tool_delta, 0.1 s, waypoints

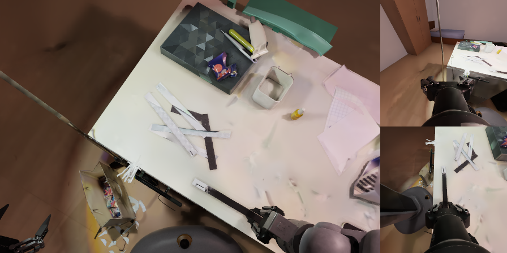R 168 878 -41, -29 93 20, 54 -1 84, 20. L -372 734 -23, 17 60 78, 97 1 -22, 102. Camera 890, 0 97 23, 100 0 0

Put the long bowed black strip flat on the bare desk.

R500500500500500500513
